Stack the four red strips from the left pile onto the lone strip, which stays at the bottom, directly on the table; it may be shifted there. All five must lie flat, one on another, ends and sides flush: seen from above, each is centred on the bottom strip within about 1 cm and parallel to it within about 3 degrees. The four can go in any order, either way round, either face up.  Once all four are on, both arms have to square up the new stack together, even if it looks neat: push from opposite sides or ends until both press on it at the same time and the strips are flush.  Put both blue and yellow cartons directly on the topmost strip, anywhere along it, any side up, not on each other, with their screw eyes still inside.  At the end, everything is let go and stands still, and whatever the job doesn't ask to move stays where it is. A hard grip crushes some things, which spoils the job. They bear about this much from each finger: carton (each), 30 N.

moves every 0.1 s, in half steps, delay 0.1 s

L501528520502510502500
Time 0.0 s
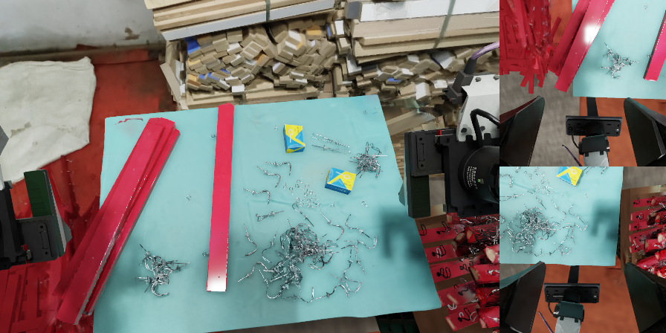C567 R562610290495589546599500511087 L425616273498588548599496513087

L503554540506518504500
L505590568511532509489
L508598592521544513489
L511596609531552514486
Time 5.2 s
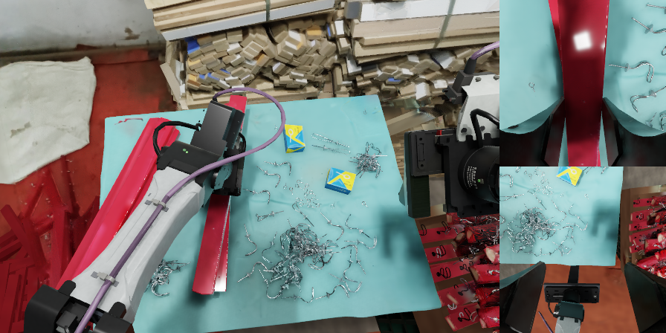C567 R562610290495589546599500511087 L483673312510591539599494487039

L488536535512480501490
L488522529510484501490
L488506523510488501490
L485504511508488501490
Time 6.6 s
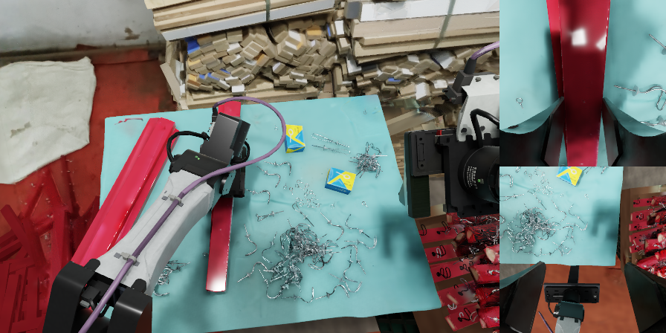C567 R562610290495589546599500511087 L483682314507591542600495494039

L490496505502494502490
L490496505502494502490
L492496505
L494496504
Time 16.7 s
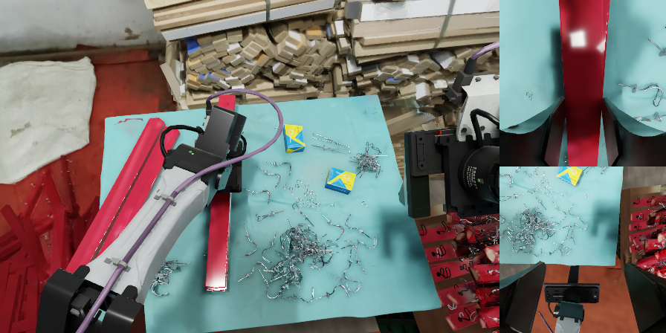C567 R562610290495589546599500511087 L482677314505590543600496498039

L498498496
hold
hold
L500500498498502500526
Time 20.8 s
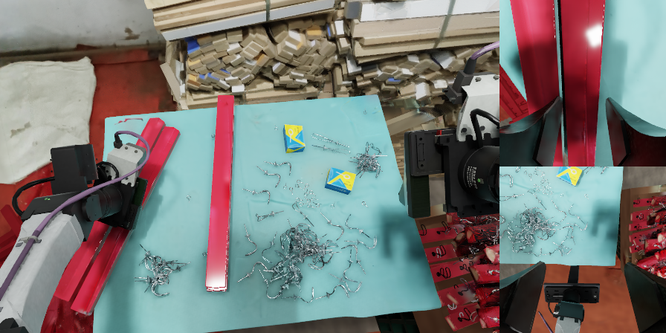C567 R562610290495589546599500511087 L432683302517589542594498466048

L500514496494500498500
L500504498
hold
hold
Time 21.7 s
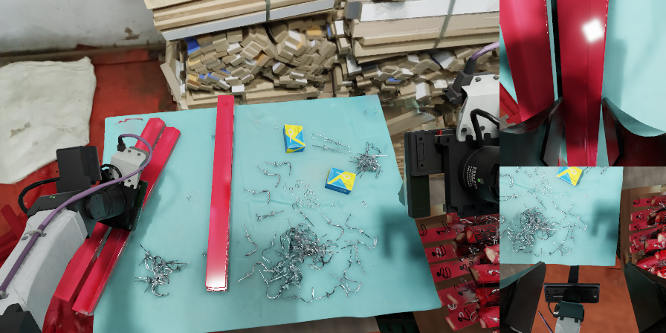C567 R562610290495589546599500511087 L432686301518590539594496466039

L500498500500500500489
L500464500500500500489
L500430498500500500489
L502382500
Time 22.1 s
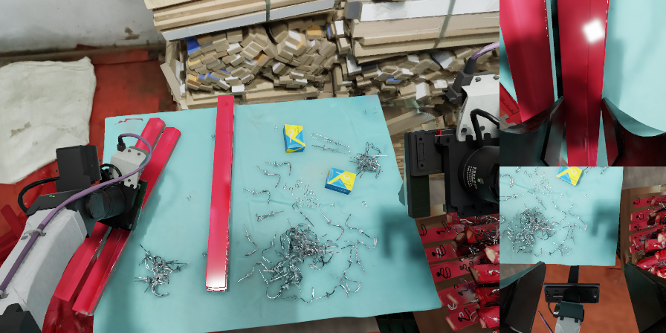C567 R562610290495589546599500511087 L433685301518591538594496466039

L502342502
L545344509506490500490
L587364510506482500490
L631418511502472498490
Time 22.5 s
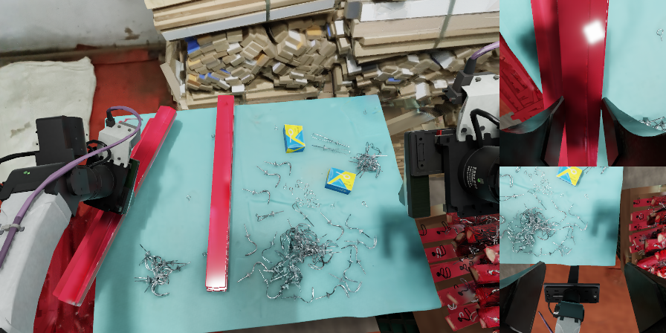C567 R562610290495589546599500511087 L435667306518590540594496466039

L643456512500464496490
L636476523502454496490
L627484539504446498490
L616504548504446500490
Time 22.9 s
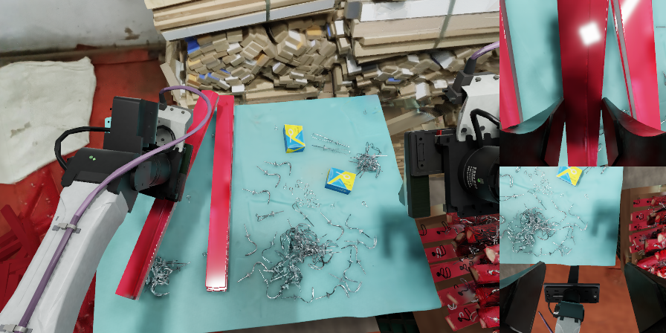C567 R562610290495589546599500511087 L465661309518589541596493474039

L608516549506446500490
L567538536504454502490
L530554528504462504490
L500544524504472504490
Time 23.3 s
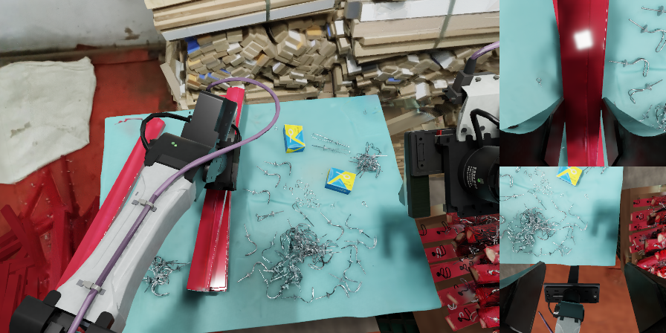C567 R562610290495589546599500511087 L482667312512591540599492487039

L486532527508478505490
L483520517508484505490
L482514507506486506490
L482510505506488504490
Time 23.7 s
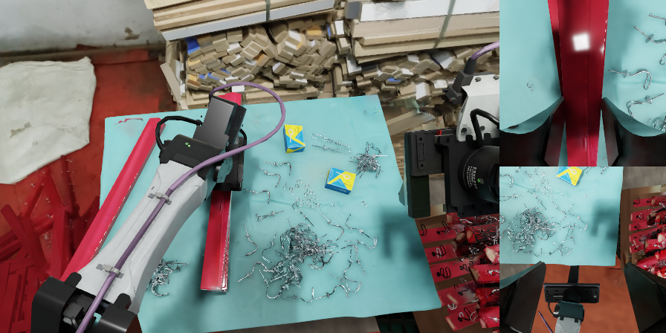C567 R562610290495589546599500511087 L483672313509591540600493493039

L482508503506490504490
L482508503504490504490
L482504501504490504490
L482502501504490506490
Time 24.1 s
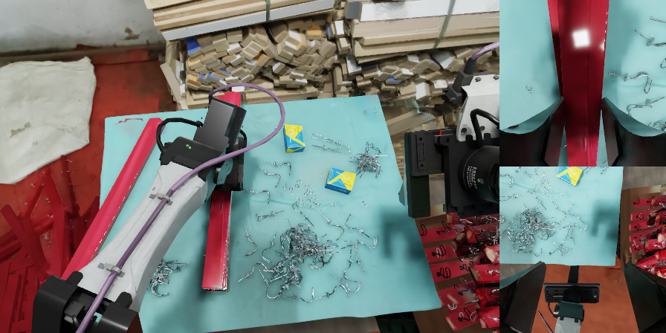C567 R562610290495589546599500511087 L483673314509591541600493493039

L482502499504490506490
L484500499502490504490
L486498499502492504490
L488498499502494504490
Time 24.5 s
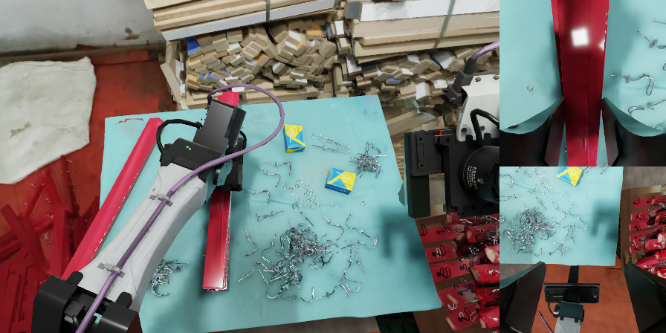C567 R562610290495589546599500511087 L483673314508591542600494495039

L490498499
L494498498
L496498498
hold
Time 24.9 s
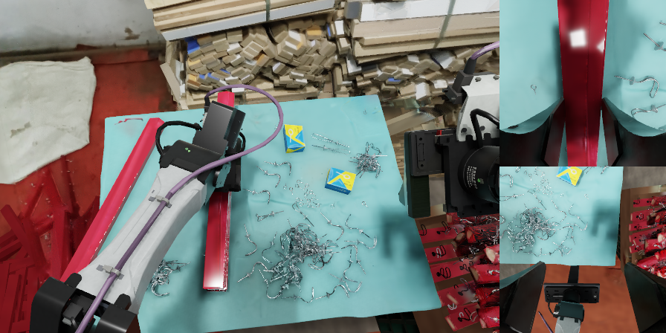C567 R562610290495589546599500511087 L481673314505590543600495497039

hold
L498500500498500500526
L498502498498500500526
L500502500498500500520
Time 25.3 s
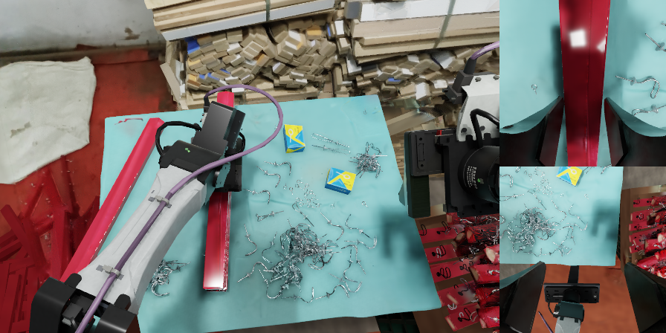C567 R562610290495589546599500511087 L481673314505590543600496498054

L504502498
L506468498
L506434498
L508402499
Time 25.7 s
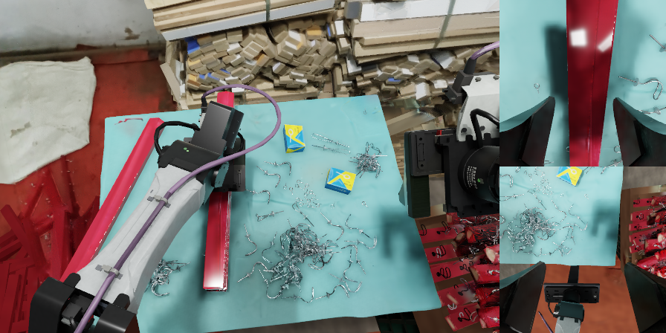C567 R562610290495589546599500511087 L480673313503591542600497500064

L510380505504504496500
L458418495504514500500
L402464481504522504500
L358494476504530506500
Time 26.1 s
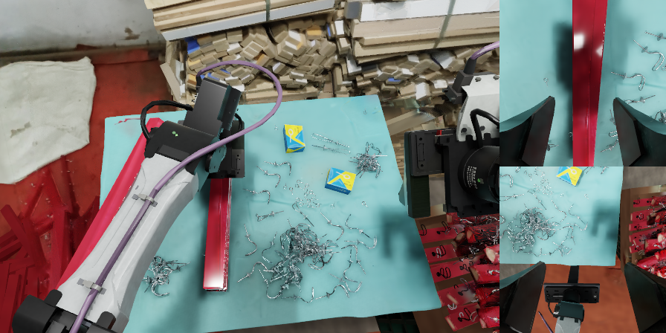C567 R562610290495589546599500511087 L474659314503589545600497499064

L351506486510538505500
L364502505520548503500
L375498517524554502500
L379496522526558502500
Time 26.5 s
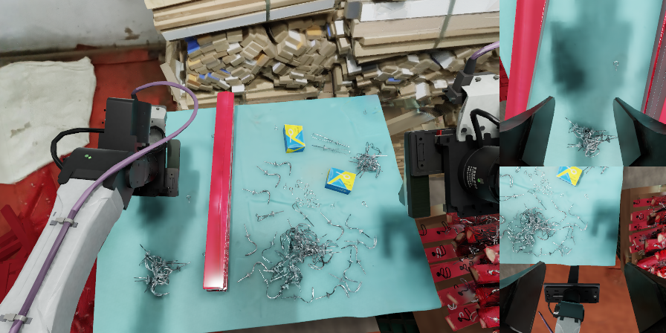C567 R562610290495589546599500511087 L447663308501590543600502495064

L378498526528558502500
L407524522520554501500
L435548520514550497500
L480568523506544494500
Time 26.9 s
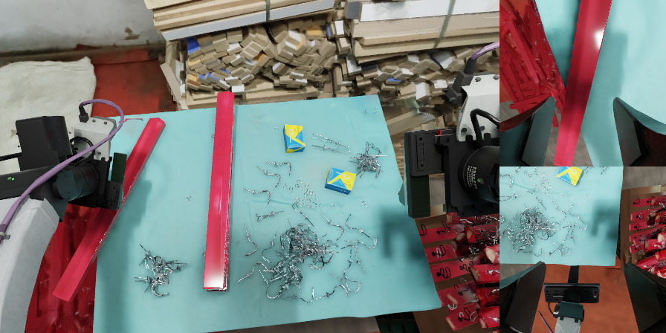C567 R562610290495589546599500511087 L422667306505588547598504482064

L508590524497536490500
L524574522497528490500
L521544521501522492500
L520514525508518493500
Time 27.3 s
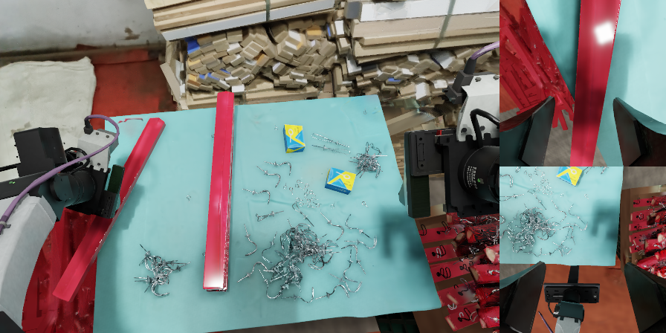C567 R562610290495589546599500511087 L420678306511590542596502472064

L518506527508516493500
L520508523505516492500
L519508521505516492500
L517506519504512494500
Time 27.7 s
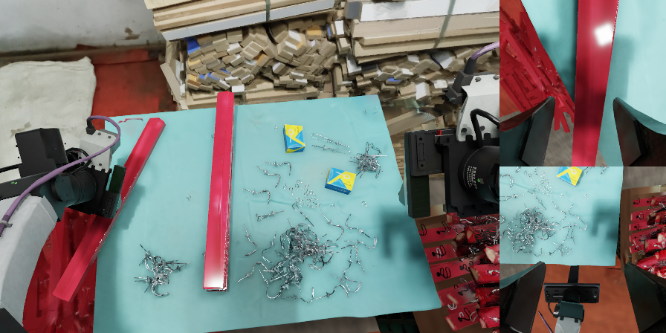C567 R562610290495589546599500511087 L420678307513589543595502469064

L511502517504508496500
L507496514504506498500
L503492512
L501490510
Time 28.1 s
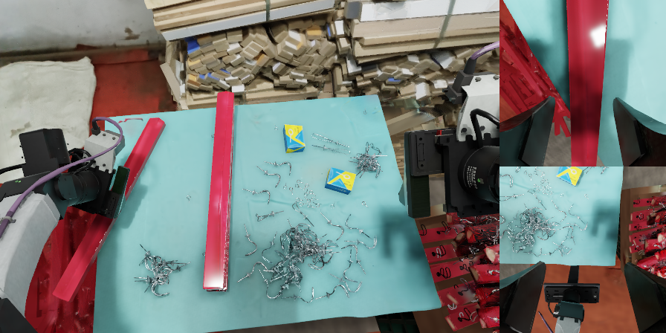C567 R562610290495589546599500511087 L422680308517589543594499465064

L498494506
L498496502
hold
hold
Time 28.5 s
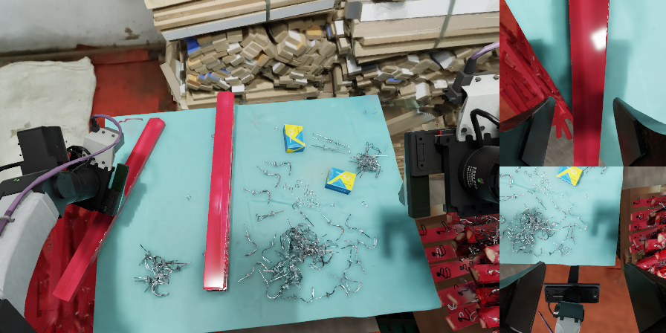C567 R562610290495589546599500511087 L422679310517588544593500465064

hold
L500516496494498498500
L502530494490500499500
L503538490488500497500
L503538486488500497500
L503526488492500499486
L501516490494500498486
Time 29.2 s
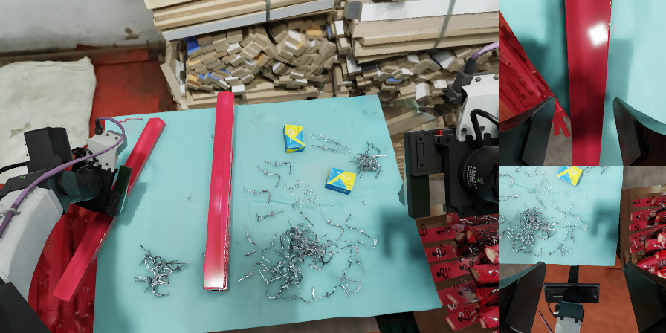C567 R562610290495589546599500511087 L422684309518590541593497465061

L501512492496500498491
L501510492
L503508492
L503508492
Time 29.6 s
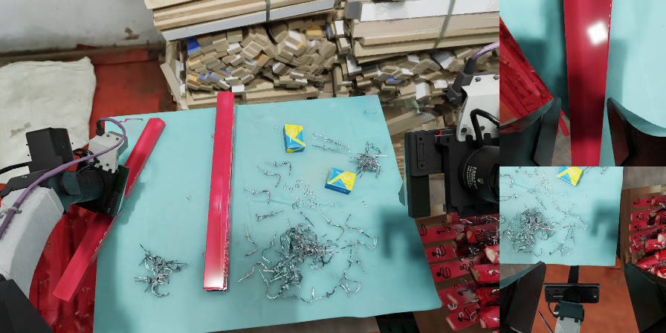C567 R562610290495589546599500511087 L422685309519590540593496464051

L503508492
L503508492
L503508492
L503508492
L501506492
L501506492
L501506492
L503506492
L502506494
L502504494
L500502496
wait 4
R479522515492522507489 L502500498498500500477
